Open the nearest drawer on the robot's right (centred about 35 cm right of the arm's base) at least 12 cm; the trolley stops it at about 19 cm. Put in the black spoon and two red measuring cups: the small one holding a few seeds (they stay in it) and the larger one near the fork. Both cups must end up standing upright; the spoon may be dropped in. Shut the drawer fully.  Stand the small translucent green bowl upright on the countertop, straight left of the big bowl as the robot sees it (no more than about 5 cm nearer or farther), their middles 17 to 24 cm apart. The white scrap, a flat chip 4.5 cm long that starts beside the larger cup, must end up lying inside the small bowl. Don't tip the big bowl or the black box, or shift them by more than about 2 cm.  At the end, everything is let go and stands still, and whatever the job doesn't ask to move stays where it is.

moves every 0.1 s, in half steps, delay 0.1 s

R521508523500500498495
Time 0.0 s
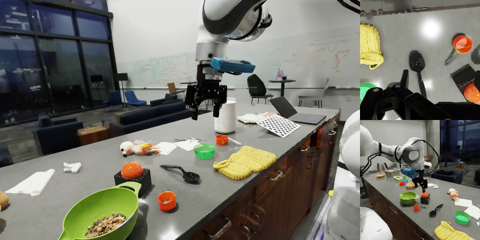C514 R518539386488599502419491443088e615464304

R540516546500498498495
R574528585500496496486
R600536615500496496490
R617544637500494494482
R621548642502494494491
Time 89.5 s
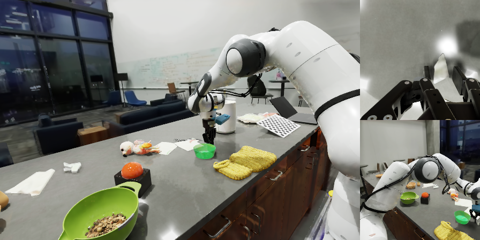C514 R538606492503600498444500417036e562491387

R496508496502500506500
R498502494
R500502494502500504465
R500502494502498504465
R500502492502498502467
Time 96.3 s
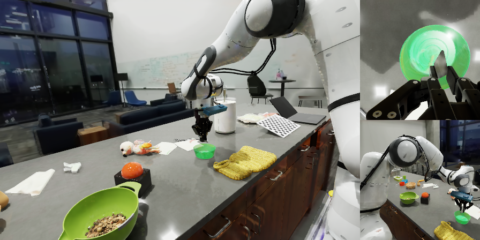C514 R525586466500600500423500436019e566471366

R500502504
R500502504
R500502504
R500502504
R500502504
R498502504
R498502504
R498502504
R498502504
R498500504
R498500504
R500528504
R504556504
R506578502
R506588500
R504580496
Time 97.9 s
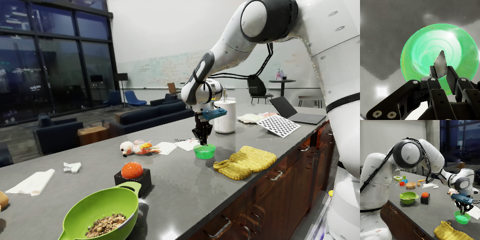C514 R525593468501600500423501436019e565473368

R502568494
R502540492500496502522
R502518492500494502522
R504502492500494502522
R504494492498494504514
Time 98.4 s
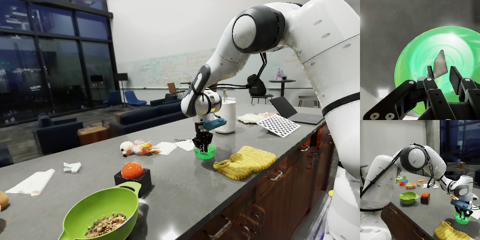C514 R525604468502600500422501437032e561477373

R504494492498494504505
R504494492498494504500
R504494492
R504494490
R502494490
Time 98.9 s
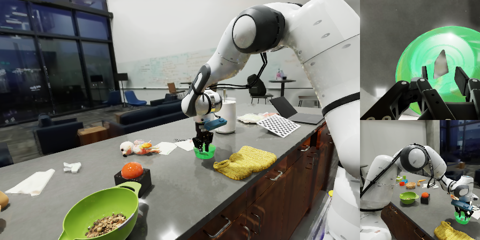C514 R525604468501600500424500435041e561477373

R502494490
R502496492
R502498496
hold
hold
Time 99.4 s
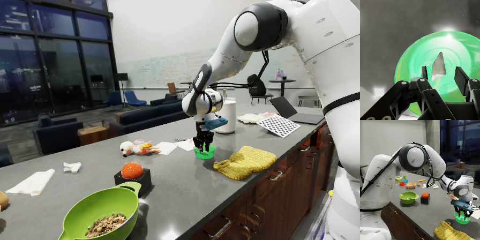C514 R526603467500600499424499435041e562476372

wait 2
R498472502
R498444502
R488418491506502492500
R477400475509502484500
R456420450521502471500
R439446429528504461500
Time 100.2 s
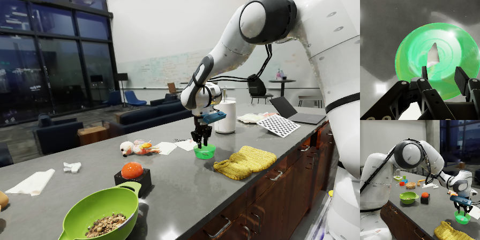C514 R523593467502600503425504434041e564473367

R447496428528506461500
R463532444524506467500
R497556480517508477500
R523566513513508485500
R532564535510506492500
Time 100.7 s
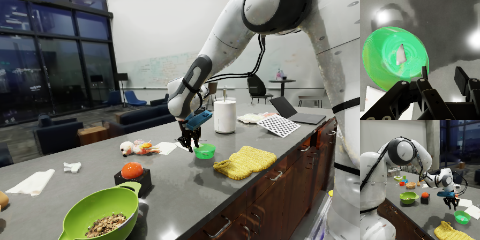C514 R512593453519597515428524435041e560470359

R530560539508506494500
R520540531508504494500
R509522526508504496500
R503508520506504496500
R503502518506504496500
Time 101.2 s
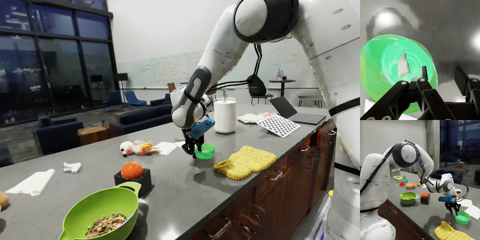C514 R516601456521596516428526436041e557473362

R503500518506504496500
R503500518506504496500
R503500518506502496500
R501502516506502496500
R496502510
R496504506
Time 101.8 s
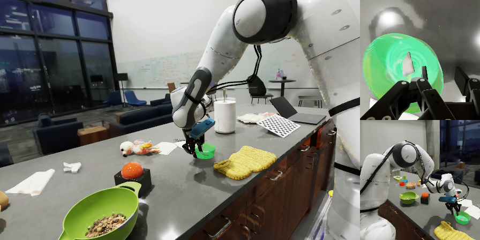C514 R517601457522596518427529438041e556474362

R496502502
hold
hold
hold
hold
